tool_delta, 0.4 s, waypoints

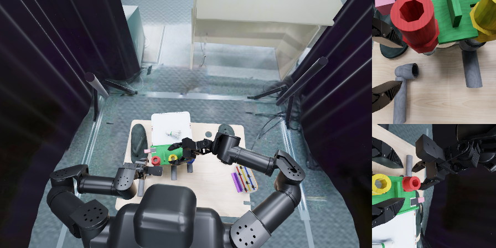R -72 981 290, -84 54 -7, -9 0 100, 60. L -219 1119 254, 4 97 23, -10 23 -97, 68. Camera 1233, 1 90 44, 100 -1 0

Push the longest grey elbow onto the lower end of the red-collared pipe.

R500500500500500500501 L498525541503497484502
